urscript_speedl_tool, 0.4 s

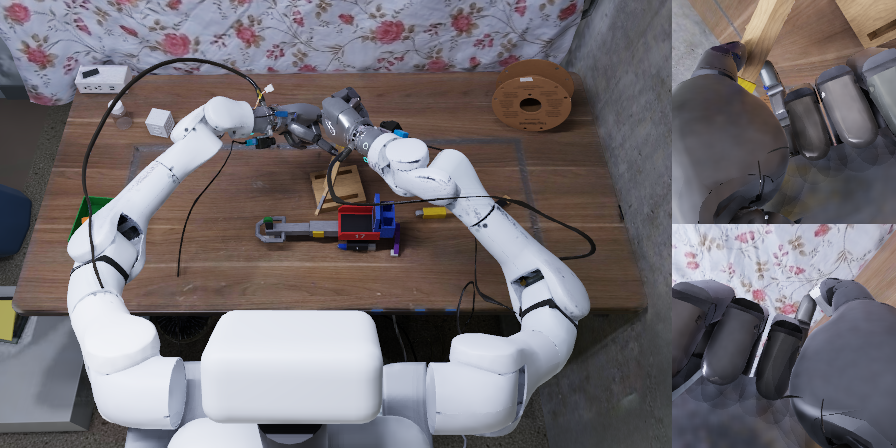R 36 930 821, 30 27 92, 92 15 -35, 8, tips -48 -155 230, -47 -171 231, -23 -145 131, -4 -146 130, 13 -153 123. L 2 1026 774, 66 51 -55, 23 56 80, 14, tips -56 160 215, -58 184 215, -29 158 121, -10 158 117, 5 162 110. Camera 1252, 0 87 50, 100 0 0

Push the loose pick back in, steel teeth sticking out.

speedl(in_tool([-0.026, 0.002, -0.008, 0.00, 0.00, 0.00]), a=5) # right
rq_move(255) # right
set_thumb([0.000, 0.000, 0.000]) # right
set_index([0.000, 0.000, 0.000]) # right
set_middle([0.000, 0.000, 0.000]) # right
set_ring([0.000, 0.000, 0.000]) # right
set_little([0.000, 0.000, 0.000]) # right
speedl(in_tool([0.003, 0.000, 0.004, 0.01, 0.00, 0.00]), a=5) # left
rq_move(255) # left
set_thumb([0.000, 0.000, 0.000]) # left
set_index([0.000, 0.000, 0.000]) # left
set_middle([0.000, 0.000, 0.000]) # left
set_ring([0.000, 0.000, 0.000]) # left
set_little([0.000, 0.000, 0.000]) # left
